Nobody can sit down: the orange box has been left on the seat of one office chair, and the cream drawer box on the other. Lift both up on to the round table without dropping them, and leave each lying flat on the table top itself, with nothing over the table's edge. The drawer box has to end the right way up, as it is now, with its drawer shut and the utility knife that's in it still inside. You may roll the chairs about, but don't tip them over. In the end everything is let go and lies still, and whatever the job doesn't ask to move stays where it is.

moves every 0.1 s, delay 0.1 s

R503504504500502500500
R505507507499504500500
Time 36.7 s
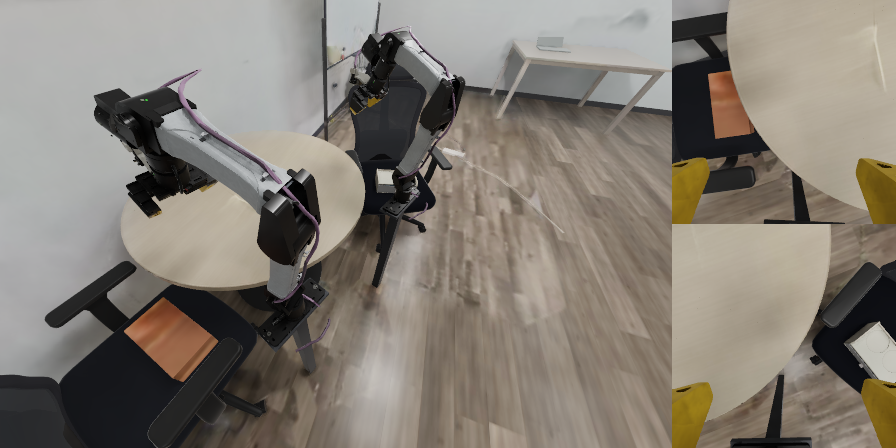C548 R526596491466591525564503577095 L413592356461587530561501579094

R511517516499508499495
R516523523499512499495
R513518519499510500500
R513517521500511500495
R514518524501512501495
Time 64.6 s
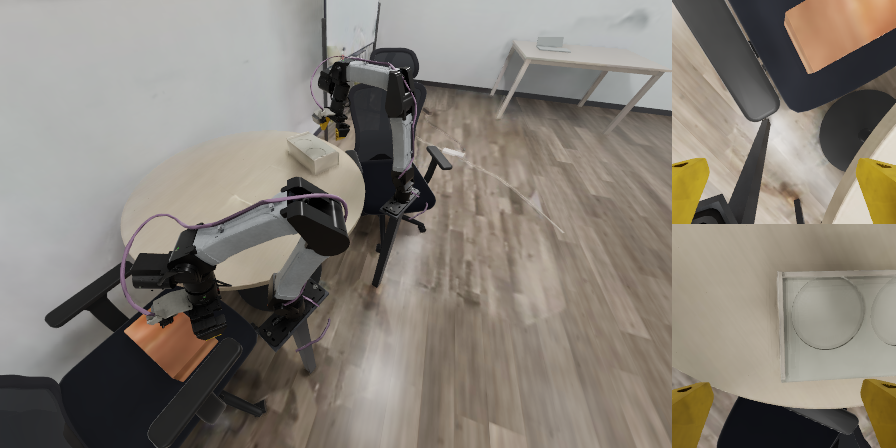C548 R498624492479597491438494579093 L421650311476597491445495583094

L497533480498480499500
L498532481498481499500
L500535480498481498500
L497532481498482500500
L497532482498483499500
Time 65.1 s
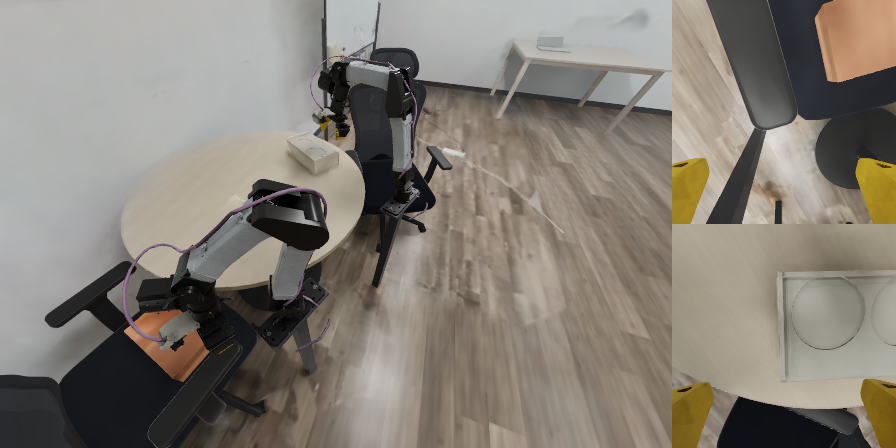C548 R498624492479597491438494579093 L421663305483598487429497570094

L498522487497487500500
L498518489497489501500
L500516489497490501500
L503518490498491499500
L505517491498491498500
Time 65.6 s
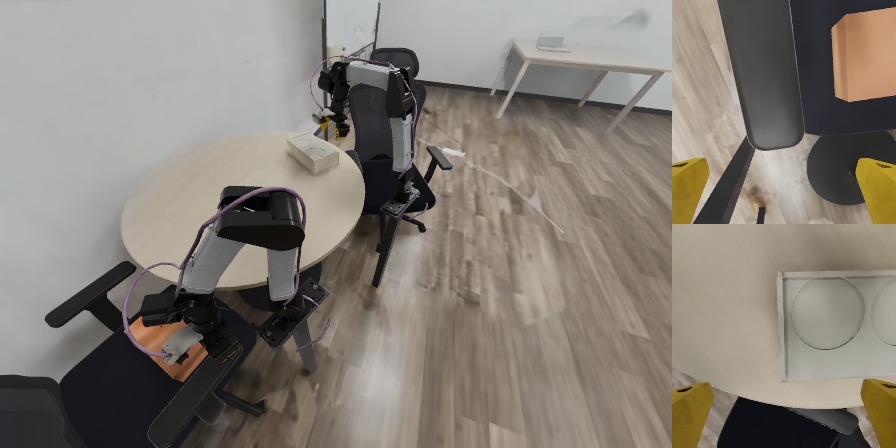C548 R498624492479597491438494579093 L420672301484597484420497560094

L504513492498493498500
L504510493498494498500
L506510494498494497500
L507511494498494497500
L508512494499494497500
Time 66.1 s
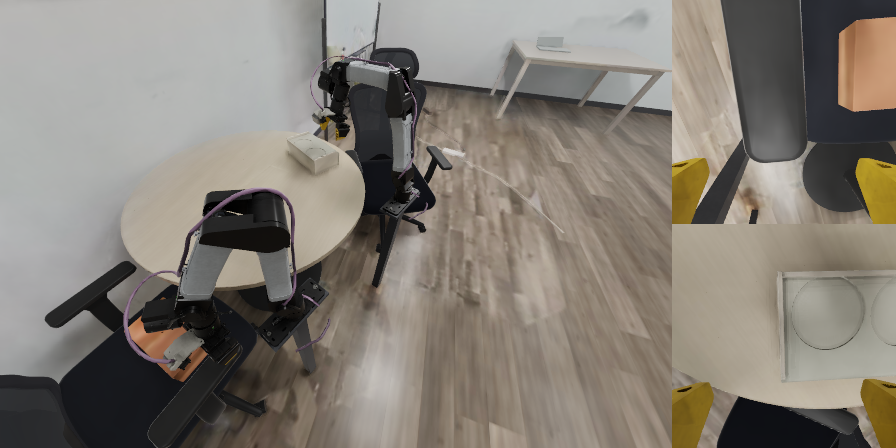C548 R498624492479597491438494579093 L419676300485597483417497556094

L509511495499495497500
L508508496499496497500
L508505497498497497500
L508504497498497497500
L509504497499497496500
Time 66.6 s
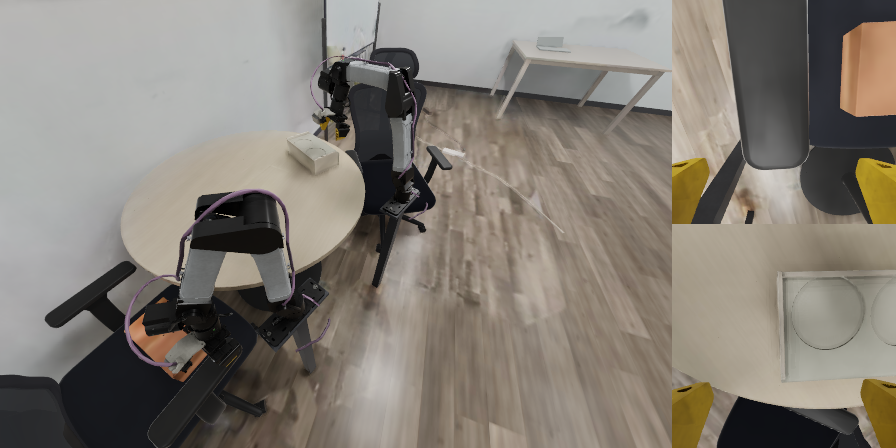C548 R498624492479597491438494579093 L419678299486597482415497553094

L509504498499497496500
L509504498499498496500
L507502499499499497500
L505501499
L503501500
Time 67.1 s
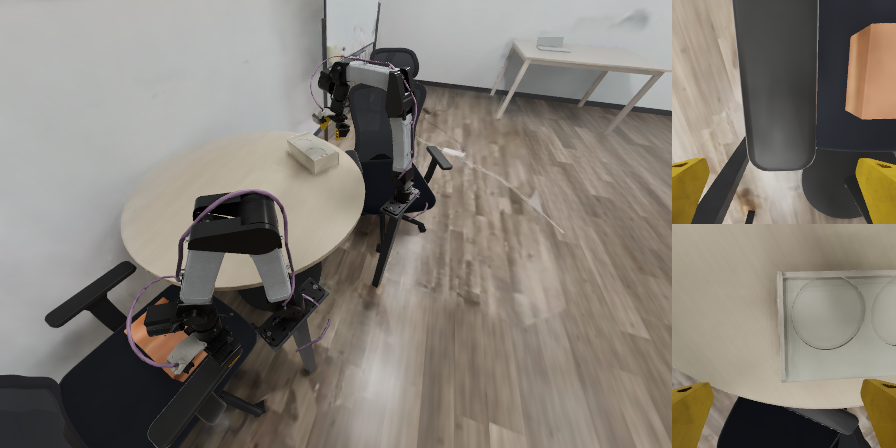C548 R498624492479597491438494579093 L420679298488597481414499552094

L502500500
L502500501
hold
hold
hold
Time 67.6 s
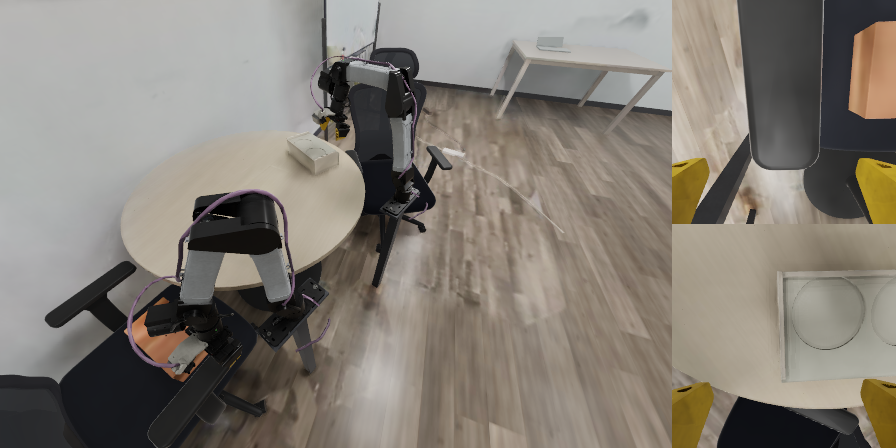C548 R498624492479597491438494579093 L421679298489597481414501551094

hold
L499504499
L498507498
L497517497500499501500
L493523495
L490531493500499503500
L486534490499499504500
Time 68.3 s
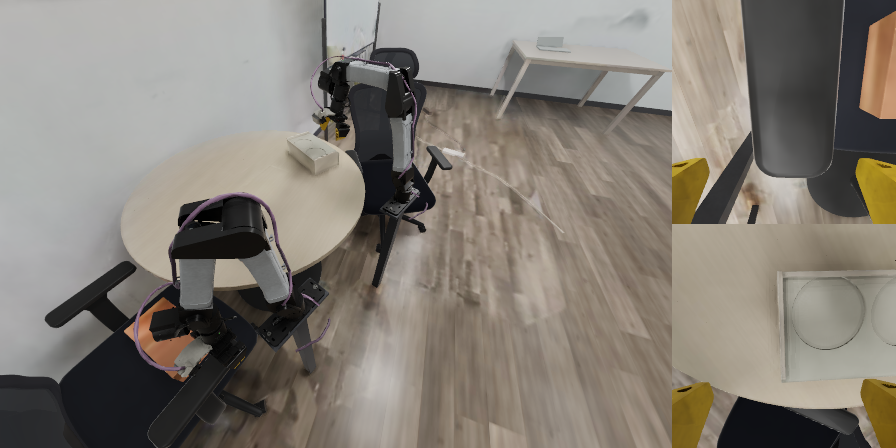C548 R498624492479597491438494579093 L423685298493598482414504550094

L484533490499499506500
L483529491498500507500
L484521492498501507500
L486516493498501506500
L486509494498502506500
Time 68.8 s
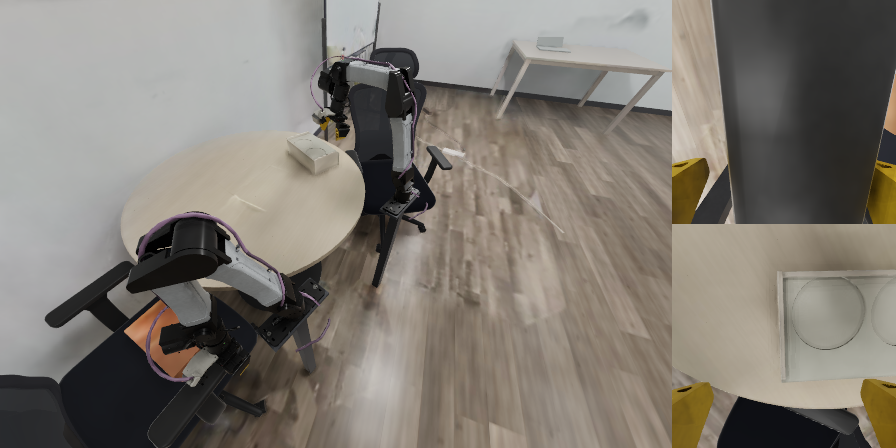C548 R498624492479597491438494579093 L422698296494598482412503547094

L488505495499502505500
L490501496499502504466
L491500497499502503466
L494500497499501502480
L498500496498500500490
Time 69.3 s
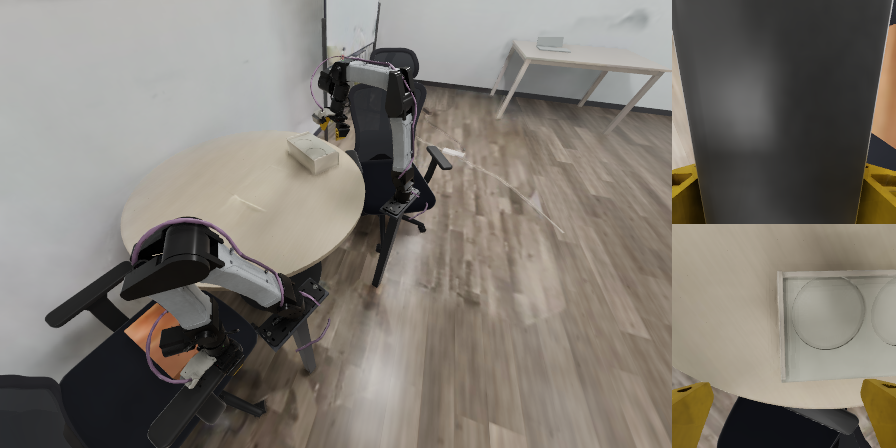C548 R498624492479597491438494579093 L419700295489598482413499549071

L498500496498500500490
L498500496498500500490
L498500494
L497500491498501500490
L496500483498503500490
L495500476498504500490
L494500467498506500490
L493500462498508500490
L492501458498509500490
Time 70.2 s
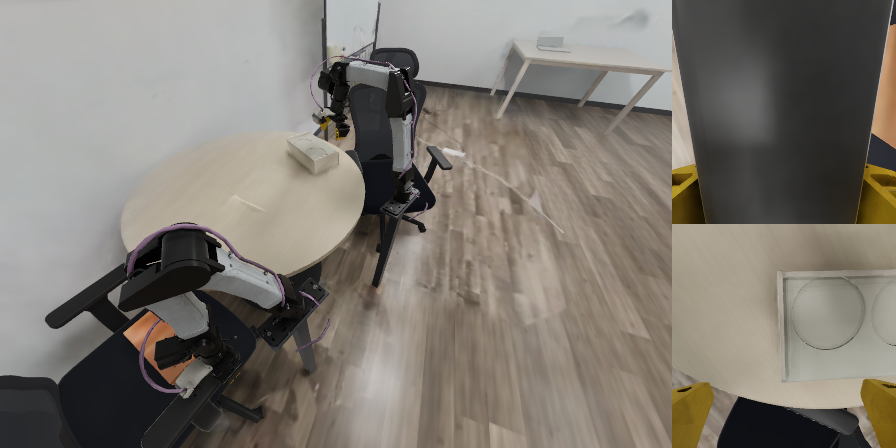C548 R498624492480597491438494579093 L419700289489598483415499552070

L492501456498510500490
L492501456498510500490
L492501457498510500490
L493501458498510500490
L493501458498511500490
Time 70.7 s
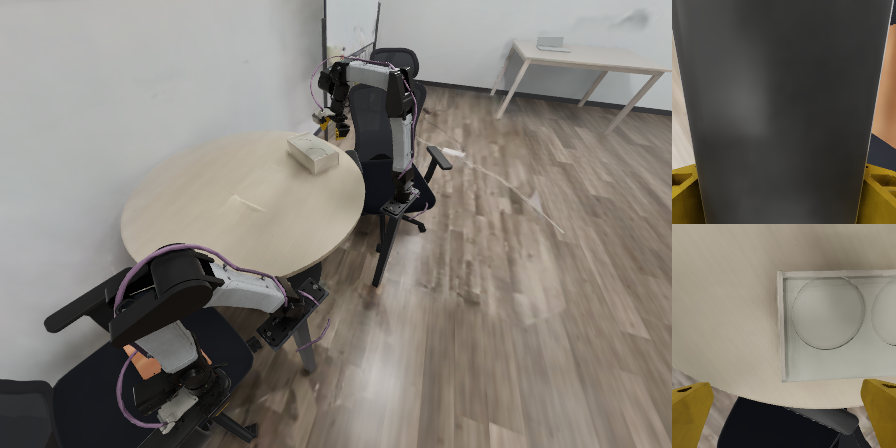C548 R498624492480597491438494579094 L416699274487598484420499559070

L493501457499511500490
L493501457499512500490
L495502470499509500490
L500500500500500500490
L500500500500500500490
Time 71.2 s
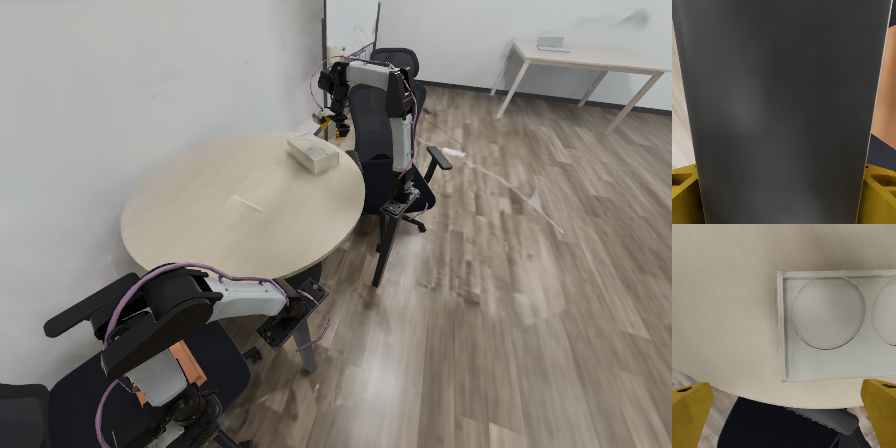C548 R498624492480597491438494579094 L414699261486598484424499565070

L501501503
L501500503
L501500502
L501500502
L501500500
L500500498500501500490
L500500494
L499500490500502500490
L498501484500503500490
L497501479500504500490
L496501475500505500490
L496501473499505501490
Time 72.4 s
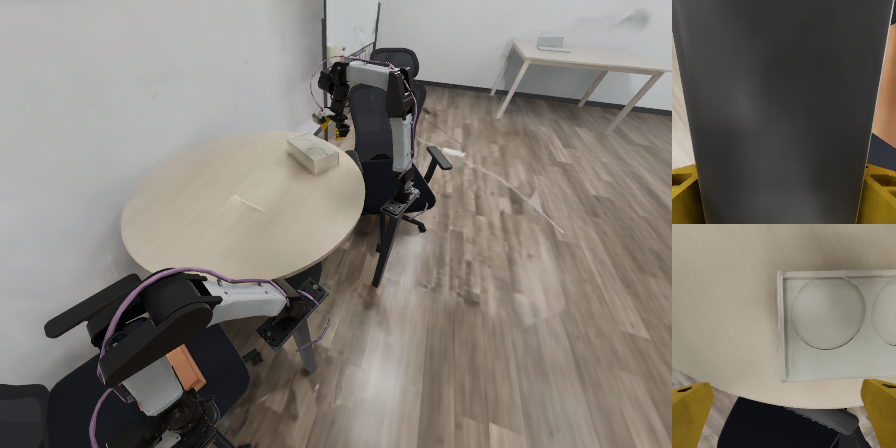C548 R498624492480597491438494579094 L414699258486598485425500567070

L496501472499505501490
L496501471499506501490
L495501469499506501490
L495502468499506501490
L495502468499506501490
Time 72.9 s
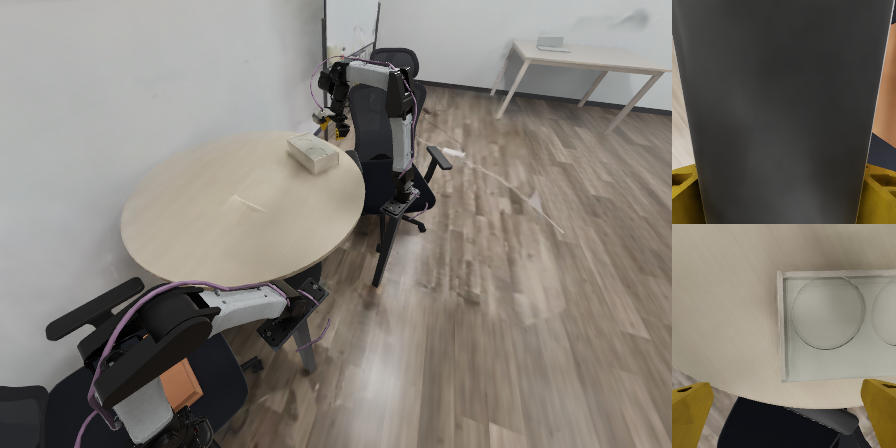C548 R498624492480597491438494579094 L413699249486598486429500571070

L495502468499506501490
L495502469499506501490
L495502469499506501490
L496502469499506502490
L496503469499506502490
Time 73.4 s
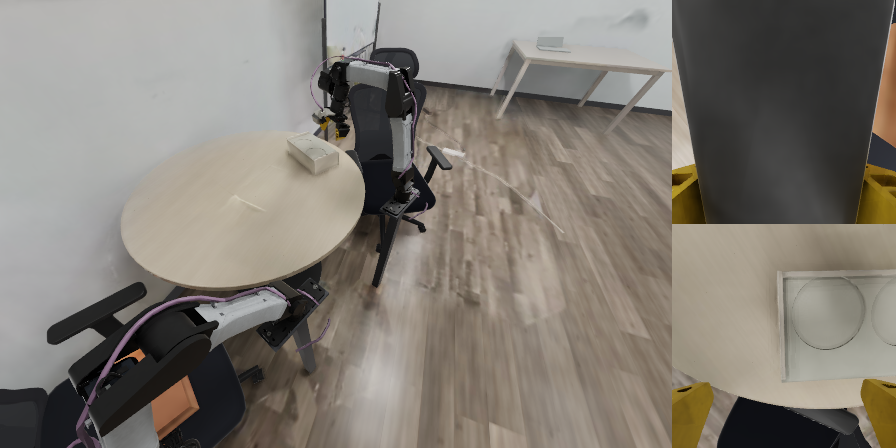C548 R498624492480597491438494579094 L411699238485598487434500575070

L496503468499506502490
L496503468499506502490
L495503469499506502490
L496503471499506502490
L496503478499505502490
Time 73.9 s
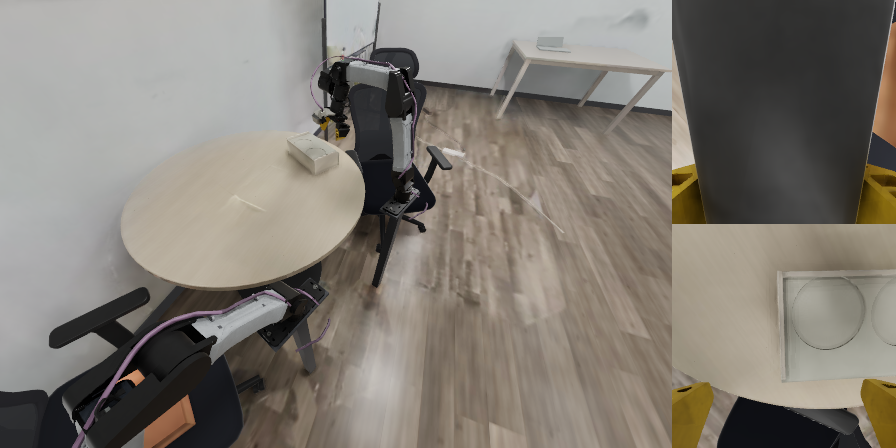C548 R498624492480597491438494579094 L410699228485598488439500579070

L497504481499504502490
L497504482499504502490
L497504483499504502490
L497504483499504502490
L498504485499504502490
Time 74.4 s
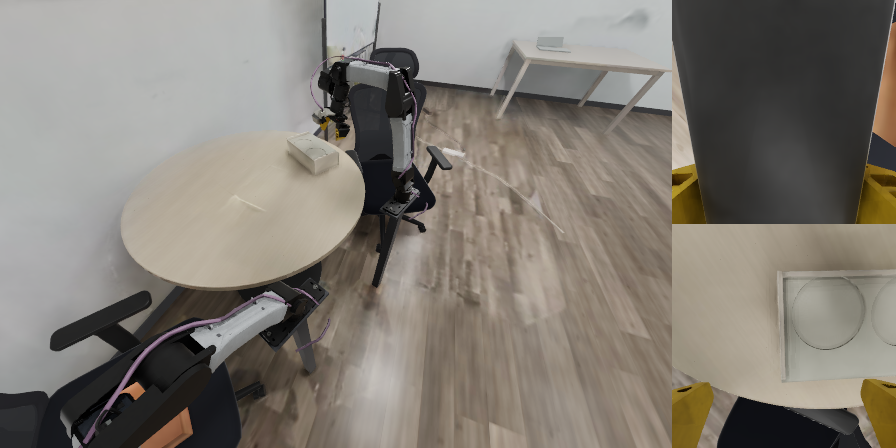C548 R498624492480597491438494579094 L409699223484598489441500581070

L498504485499503502490
L498504486499503502490
L498504486499503503490
L499504488499503503490
L499504489499503503490
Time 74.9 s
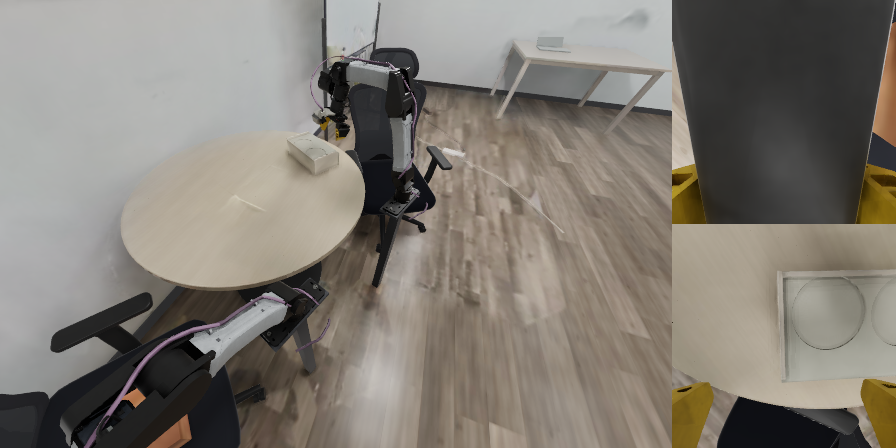C548 R498624492480597491438494579094 L408699220484598489443500582070

L499504490499502503490
L499504491499502503490
L499504491499502503490
L499504492499502503490
L499504492499502503490
